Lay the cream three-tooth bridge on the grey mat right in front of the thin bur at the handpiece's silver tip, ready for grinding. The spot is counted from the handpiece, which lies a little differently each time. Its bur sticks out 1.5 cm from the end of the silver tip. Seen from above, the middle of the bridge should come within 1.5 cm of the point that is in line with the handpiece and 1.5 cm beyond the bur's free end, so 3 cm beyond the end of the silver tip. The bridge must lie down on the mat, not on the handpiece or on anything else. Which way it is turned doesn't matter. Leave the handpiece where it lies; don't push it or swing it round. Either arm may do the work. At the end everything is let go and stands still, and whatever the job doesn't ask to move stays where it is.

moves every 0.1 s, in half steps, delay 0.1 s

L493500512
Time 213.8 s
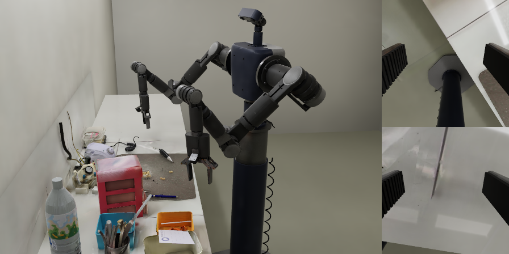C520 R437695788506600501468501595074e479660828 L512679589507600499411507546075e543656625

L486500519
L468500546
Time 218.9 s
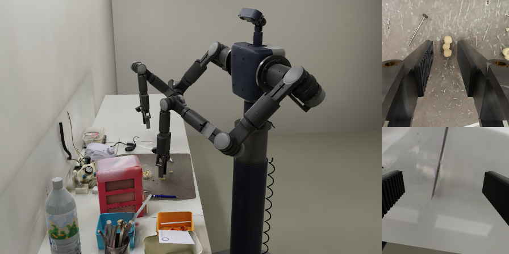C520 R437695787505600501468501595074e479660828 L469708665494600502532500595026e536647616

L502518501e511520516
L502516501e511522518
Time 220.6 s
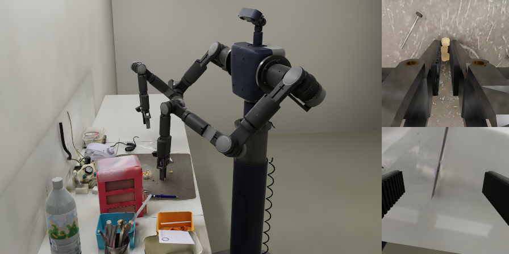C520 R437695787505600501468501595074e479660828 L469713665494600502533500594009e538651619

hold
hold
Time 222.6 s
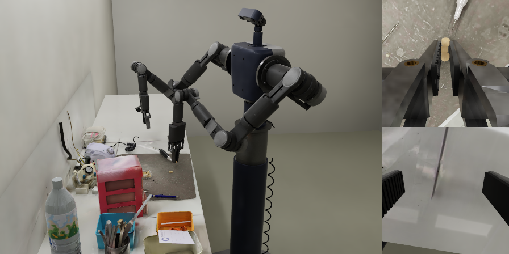C520 R437695787505600501468501595074e479660828 L482707700493599508571499571009e537653638

L500504503
L501508506
L499514504
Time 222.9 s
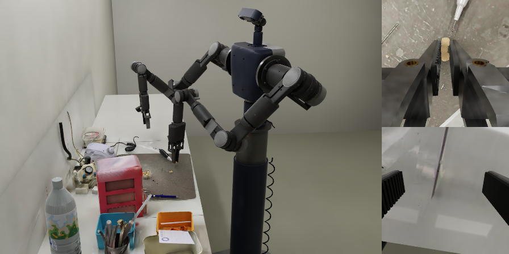C520 R437695787505600501468501595074e479660828 L482707701493599508570499571009e537653638

L500516503
L502516501e510514513
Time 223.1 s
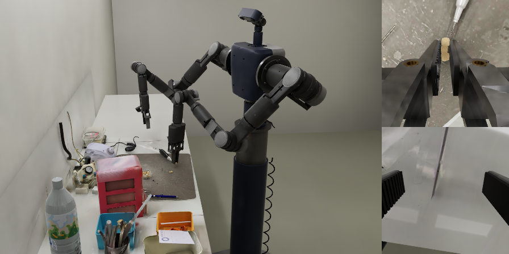C520 R437695787505600501468501595074e479660828 L481709701493599508570499571009e538653638

L501516498e512514514
L503512502
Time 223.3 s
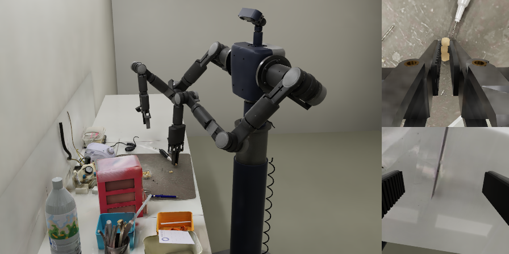C520 R437695787505600501468501595074e479660828 L481711701493599507571500571009e539655639

L502508501
L500504500
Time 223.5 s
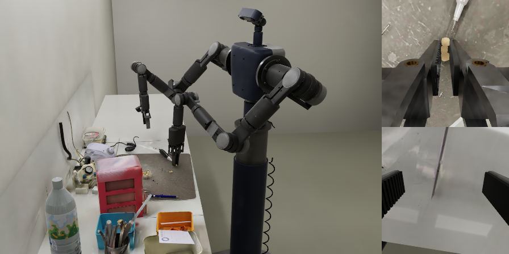C520 R437695787505600501468501595074e479660828 L482712701493599508571499571009e539656639

hold
hold
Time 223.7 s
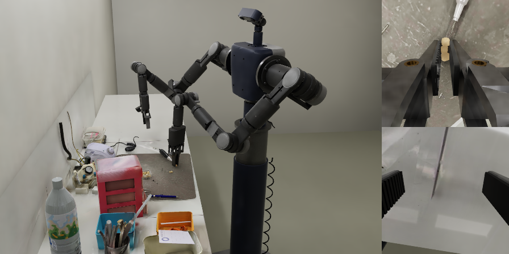C520 R437695787505600501468501595074e479660828 L482712701493599508571499571009e539656639

hold
L500500500500500500514
L500500500500500500509
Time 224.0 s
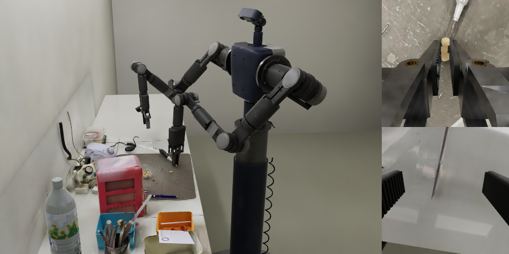C520 R437695787505600501468501595074e479660828 L482712701493599508571499571010e539656639

L500500500500500500506
hold
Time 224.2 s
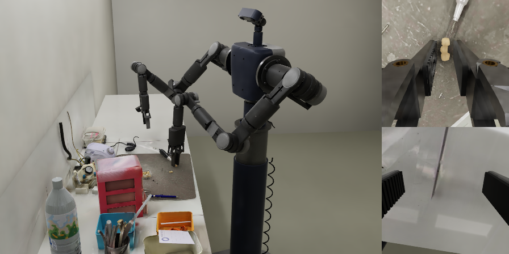C520 R437695787505600501468501595074e479660828 L482712701493599508571499571018e539656639

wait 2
L500492500
L500484500
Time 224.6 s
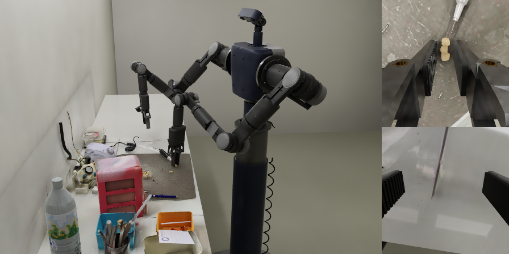C520 R437695787505600501468501595074e479660828 L482712701493599508571499571018e539656639

L500464500500500500505
L499444502500500500505
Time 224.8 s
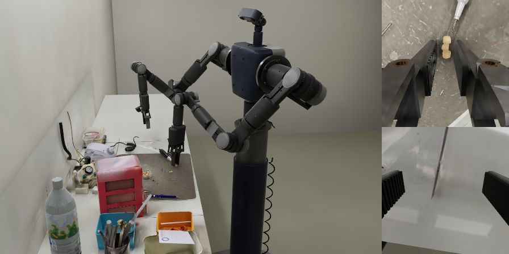C520 R437695787505600501468501595074e479660828 L482710701493600507571500571018e539655640

L495426504500500500524
L496414505500500500521
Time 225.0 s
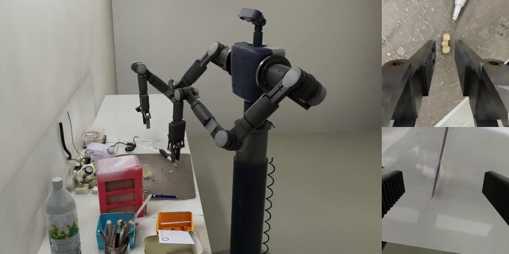C520 R437695787505600501468501595074e479660828 L482703701494600507571499571024e537652640

L495432504500500503516
L493456500500500503506
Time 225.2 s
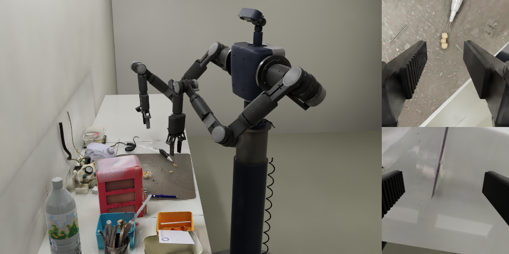C520 R437695787505600501468501595074e479660828 L482695701494600507570499571040e534648641

L498480499
L498494499
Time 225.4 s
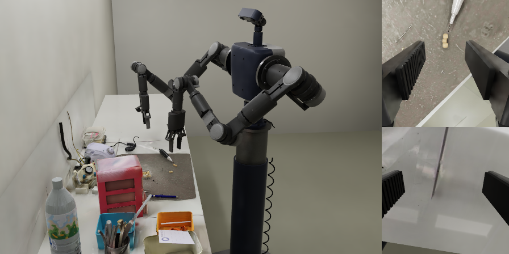C520 R437695787505600501468501595074e479660828 L482692701493600507571500571043e532646641

hold
hold
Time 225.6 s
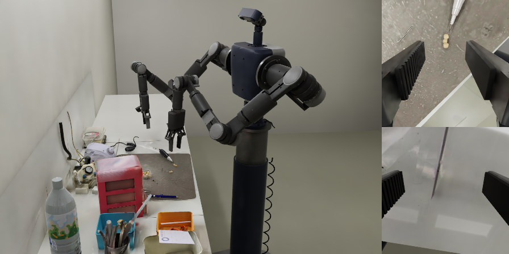C520 R437695787505600501468501595074e479660828 L481691701493600507571500571043e532646640

hold
hold
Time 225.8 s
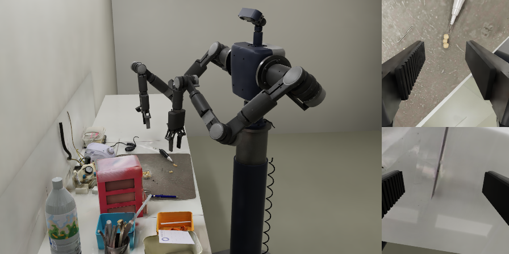C520 R437695787505600501468501595074e479660828 L481691701493600507570500571043e532646640

hold
hold
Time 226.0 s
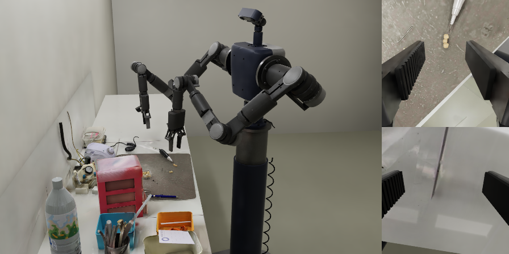C520 R437695787505600501468501595074e479660828 L481691701493600507570500571043e532646640

hold
hold
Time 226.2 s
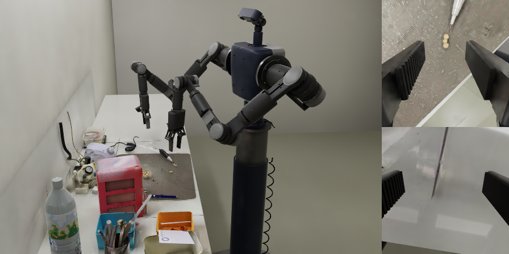C520 R437695787505600501468501595074e479660828 L481691701493600507570500571043e532646640

hold
hold
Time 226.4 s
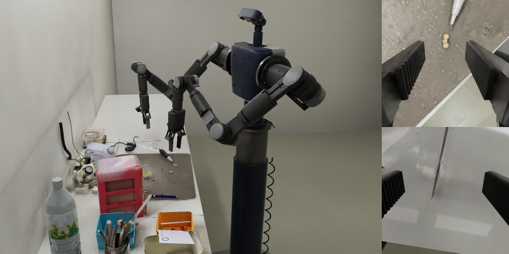C520 R437695787505600501468501595074e479660828 L481691701493600507570500571043e532646640

hold
hold
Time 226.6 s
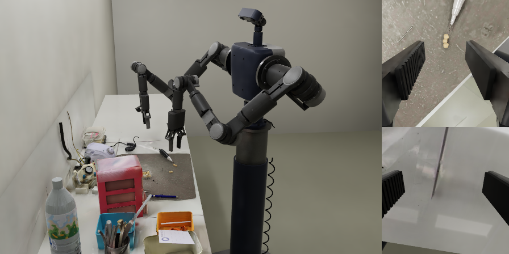C520 R437695787505600501468501595074e479660828 L481691701493600507570500571043e532646640

done
